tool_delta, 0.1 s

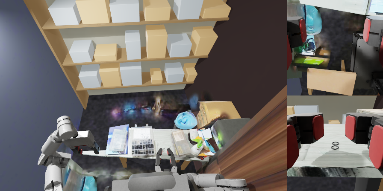R 154 1217 439, 3 2 100, 100 1 -3, 35. L -434 1122 394, 0 100 -1, 100 0 3, 106. Camera 1266, -1 76 65, 100 2 0

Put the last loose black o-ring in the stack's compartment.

R492501503500500500515 L500500500500500500500
